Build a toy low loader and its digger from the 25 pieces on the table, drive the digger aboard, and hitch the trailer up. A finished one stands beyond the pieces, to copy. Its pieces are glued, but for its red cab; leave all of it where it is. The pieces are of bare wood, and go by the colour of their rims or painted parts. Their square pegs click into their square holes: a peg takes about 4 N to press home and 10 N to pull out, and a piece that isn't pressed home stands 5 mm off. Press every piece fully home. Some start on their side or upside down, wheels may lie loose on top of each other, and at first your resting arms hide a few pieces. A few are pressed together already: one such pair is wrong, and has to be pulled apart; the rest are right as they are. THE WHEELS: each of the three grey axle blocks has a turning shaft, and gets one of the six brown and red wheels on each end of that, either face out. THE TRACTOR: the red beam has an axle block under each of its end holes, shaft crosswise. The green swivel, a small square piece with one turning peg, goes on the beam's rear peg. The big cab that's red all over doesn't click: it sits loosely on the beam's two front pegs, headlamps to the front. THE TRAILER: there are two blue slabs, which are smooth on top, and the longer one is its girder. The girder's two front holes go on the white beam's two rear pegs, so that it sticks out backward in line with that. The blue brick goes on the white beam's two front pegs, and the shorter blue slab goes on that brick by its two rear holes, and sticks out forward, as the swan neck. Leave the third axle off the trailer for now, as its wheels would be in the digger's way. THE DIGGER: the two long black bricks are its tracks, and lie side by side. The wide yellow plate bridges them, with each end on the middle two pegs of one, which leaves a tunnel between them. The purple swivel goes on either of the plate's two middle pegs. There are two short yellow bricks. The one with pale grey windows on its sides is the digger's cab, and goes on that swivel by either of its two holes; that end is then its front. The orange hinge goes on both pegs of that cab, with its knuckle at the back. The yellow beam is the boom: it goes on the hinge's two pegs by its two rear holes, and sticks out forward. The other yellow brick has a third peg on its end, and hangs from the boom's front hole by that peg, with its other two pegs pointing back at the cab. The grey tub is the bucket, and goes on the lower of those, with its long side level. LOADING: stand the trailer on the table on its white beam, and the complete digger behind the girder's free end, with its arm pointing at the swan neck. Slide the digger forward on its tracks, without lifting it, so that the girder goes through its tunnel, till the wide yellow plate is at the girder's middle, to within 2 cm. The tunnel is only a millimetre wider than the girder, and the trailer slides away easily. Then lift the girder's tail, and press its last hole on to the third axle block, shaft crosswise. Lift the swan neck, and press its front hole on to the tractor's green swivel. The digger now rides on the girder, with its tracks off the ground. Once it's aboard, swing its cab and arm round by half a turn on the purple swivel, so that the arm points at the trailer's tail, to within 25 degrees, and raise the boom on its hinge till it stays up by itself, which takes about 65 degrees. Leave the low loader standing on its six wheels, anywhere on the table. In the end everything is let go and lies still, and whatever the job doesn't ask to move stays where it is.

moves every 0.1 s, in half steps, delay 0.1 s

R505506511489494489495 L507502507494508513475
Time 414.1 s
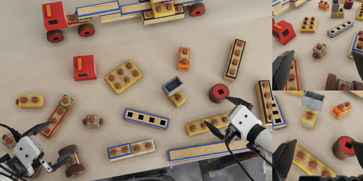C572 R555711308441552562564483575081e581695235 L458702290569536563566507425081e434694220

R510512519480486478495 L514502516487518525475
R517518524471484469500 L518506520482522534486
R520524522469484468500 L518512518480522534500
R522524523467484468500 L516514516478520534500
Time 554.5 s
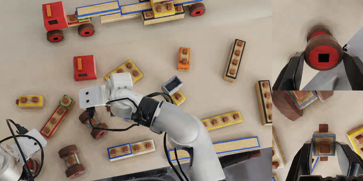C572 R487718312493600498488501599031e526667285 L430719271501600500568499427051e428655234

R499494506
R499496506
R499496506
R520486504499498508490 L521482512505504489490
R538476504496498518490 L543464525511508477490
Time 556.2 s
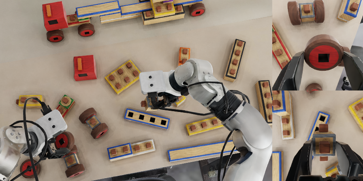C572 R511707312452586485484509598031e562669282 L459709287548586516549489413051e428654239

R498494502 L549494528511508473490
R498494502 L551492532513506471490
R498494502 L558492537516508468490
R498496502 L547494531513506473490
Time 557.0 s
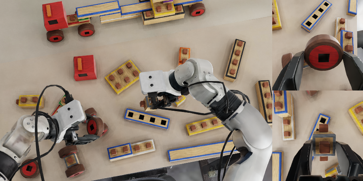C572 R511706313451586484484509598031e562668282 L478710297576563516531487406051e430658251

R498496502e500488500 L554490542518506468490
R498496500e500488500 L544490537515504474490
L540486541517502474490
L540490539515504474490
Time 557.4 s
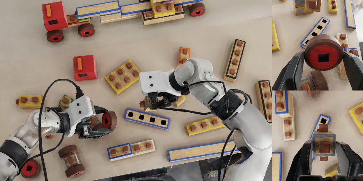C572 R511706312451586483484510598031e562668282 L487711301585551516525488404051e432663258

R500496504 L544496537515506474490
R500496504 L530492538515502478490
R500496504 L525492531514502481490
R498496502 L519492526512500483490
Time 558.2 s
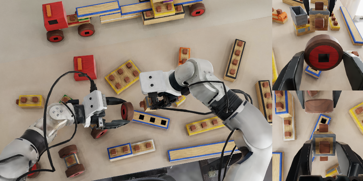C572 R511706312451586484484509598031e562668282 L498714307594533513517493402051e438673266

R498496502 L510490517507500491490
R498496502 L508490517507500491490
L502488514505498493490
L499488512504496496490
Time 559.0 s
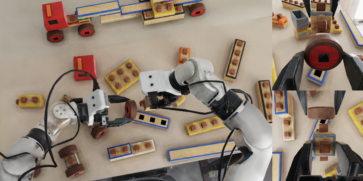C572 R511706313451586484484509598031e562667282 L500715309595528513515494401051e440676267

L497488508
L497488508
L497488508
L497488508
L497488508
L497488508
L497488508
L499490506
L499492506
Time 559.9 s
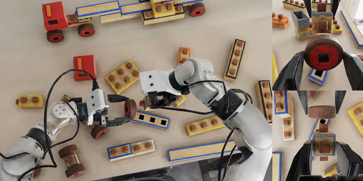C572 R511706313451586484484509598031e562667282 L499714309595528514516495401051e439676267

L500496504
L500496504
L500496502
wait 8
L501468492
L502438484
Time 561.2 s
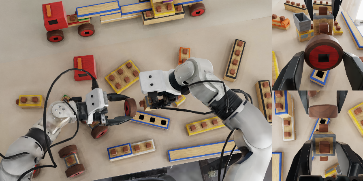C572 R511706313451586484484509598031e562667282 L499712310595528515517496401051e439674266

L507464475
L512506467494504499490
L509528473
L505528476
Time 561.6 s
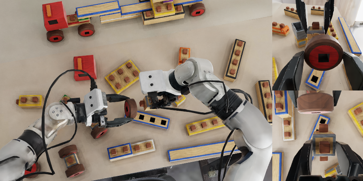C572 R511706313451586484484509598031e562667282 L500707306595527515516495401051e436671264

L502526480
L502522482
L502522484
L502522484
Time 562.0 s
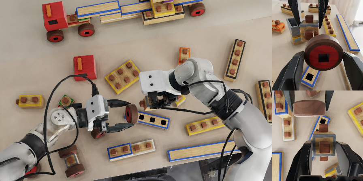C572 R511706313451586484484509598031e562667282 L500710304595527515516495401051e436672263

L502522484
L502516486
L501512488
L501510490
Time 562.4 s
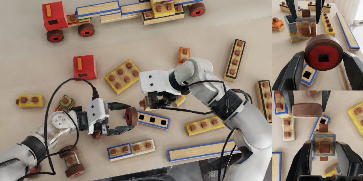C572 R511706313451586484484509598031e562667282 L500712303595527515516496401051e436673263

L501510492
L501510492
L501510494
L501510492
L501510492
L501508492
L501510492
L501508492
L501508494
L501510494
L501510494
L496492516
L492472539
L490484551
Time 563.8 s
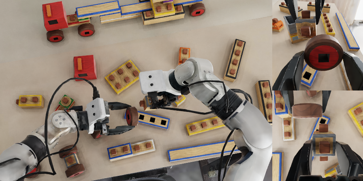C572 R511706313451586484484509598031e562667282 L500710305595528514516496401051e437673264

L491506547
L490520537
L488518533
L491514525
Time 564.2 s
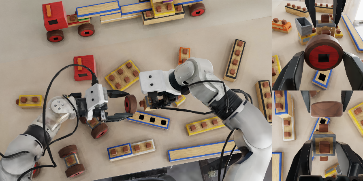C572 R511706313451586484484509598031e562667282 L499711312595528514516495401051e441675268

L492512521
L492510517
L494510515
L494510515
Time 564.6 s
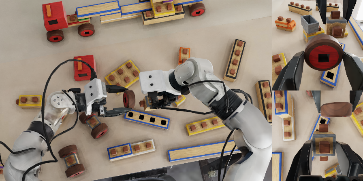C572 R511706313451586484484509598031e562667282 L498712316595528514516495401051e443677270

L494512515
L495508511
L495506506
L498504500
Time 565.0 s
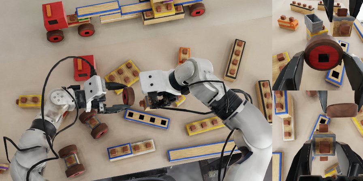C572 R511706313451586484484509598031e562667282 L498713318595527514516495401051e445678271

L500504498
L500504498
L500504498
L500504498
L500504498
L500504498
L498504498
L498504498
L498504500
L500504498
L506494487498500500490
L509484475498500498490
L514478463496502498490
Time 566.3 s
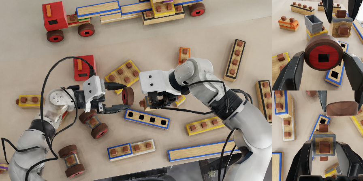C572 R511706313451586484484509598031e562667282 L498711316595526515517495402051e443677270

L519478460496504498490
L520484464
L520490470
L516498480498502500490
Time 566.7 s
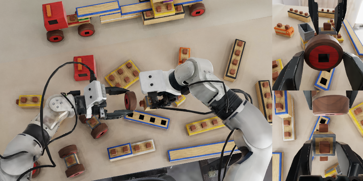C572 R511706313451586484484509598031e562667282 L500706311596524514516494402051e439673267

L511504489
L509508495
L508508497
L507508495
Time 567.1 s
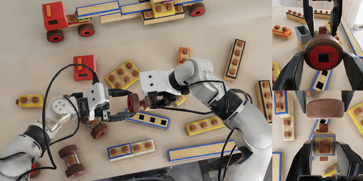C572 R511706313451586484484509598031e562667282 L502706311596524515517494402051e439673267

L505508494
L502508496
L502508496
L500508496
L500508496
L500508496
L500508496
L500508496
L500508496
L500508496
L500508496
L500508496
L500510496498504504490
L500510496495504506490
L500508498497502506490
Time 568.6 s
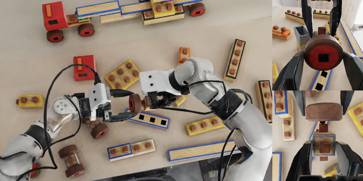C572 R511706313451586484484509598031e562667282 L502707310596524514516494401051e439673267

L500506498
L502506498
L502506498
L504506498
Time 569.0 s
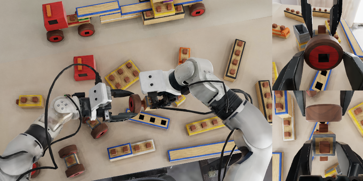C572 R511706313451586484484509598031e562667282 L502707310596526513515493401051e439673267

L506506499
L506506499
L506506501
L506506499
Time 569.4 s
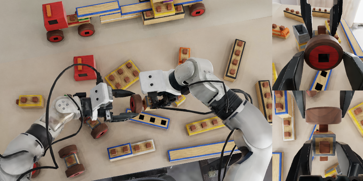C572 R511706313451586484484509598031e562667282 L503707310596525513515493401051e440673268

L506506499
L504504498
L502506498
L502504498
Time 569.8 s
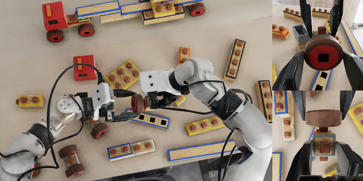C572 R511706313451586484484509598031e562667282 L504707310596526513515493401051e440673268

L502504498
L502504498
L502504498
L502504498
L500504498
L500504498
L500504498
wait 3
L502504498
L504506498
R498498498 L506506497
R494498497500498502490 L508504497498502500490
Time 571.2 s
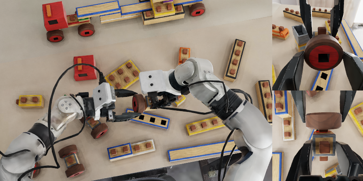C572 R511706313451586484484509598031e562667282 L505707311596526513515494401051e440673268

R493496495 L511506495
R489494495502496504490 L513504495
R487492492501494506490 L513504495498504500490
R485490492499494506490 L513504493
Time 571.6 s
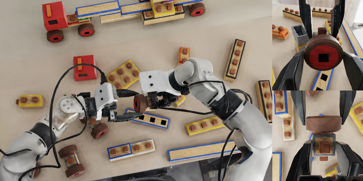C572 R510706312451586484484509598031e562667282 L506708311596526513515493401051e441673269

R487490492499494506490 L511502495
R485490494501494506490 L509502495
R485490494501494506490 L509502493
R485490494501494506490 L509502493
R485490494501494506490 L509502493
R485490494501494506490 L509502493
R485490494501494506490 L509502493
R485490492499494506490 L509502493
R485490492499494506490 L509502493
R487492494501494506490 L509502493
R487492494501494506490 L509502493
R487492494501494506490 L509502493
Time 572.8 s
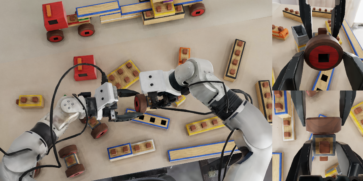C572 R511706313451586484484509598031e562667282 L506708311596526513515493401051e441673269

R487490494500494504490 L509502493
R487490494500494504490 L509502493
R487492494502496504490 L504502496
R487490494502496504490 L500500500500500500490
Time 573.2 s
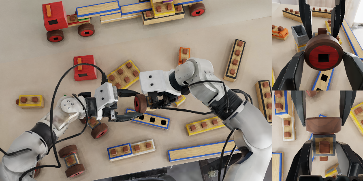C572 R511706313451586484484509598031e562667282 L506708311596526513515493401051e441673269

R487492494502494504490 L500500502500498500520
R489492493500494504490 L504500496500500500520
R491492495 L504500498500500500516
R504502500
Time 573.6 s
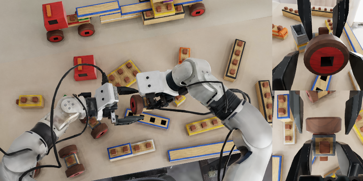C572 R508704312449584483480507598031e561667282 L506708310596527513515493401069e441673269

R504502500
R506504501
R506504501
R506504501 L488496499
R506504501 L478492498
R506504501 L470490495
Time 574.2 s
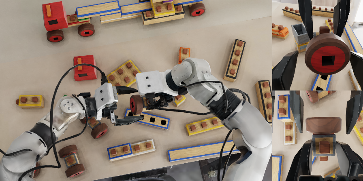C572 R508704312449584483480507598031e561667283 L504708311595527514516494402069e440673268

R506504501 L473490493
R506504501 L476490495
R506504501 L482490496
R506504501 L484488498
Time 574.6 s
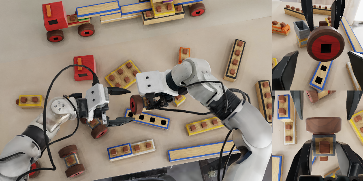C572 R508704312449584483480507598031e561667283 L500707309595528513515494401069e438672266

R504504500 L484490500
R504504500 L484490498
R504502500 L484490500
R504504500 L488492501
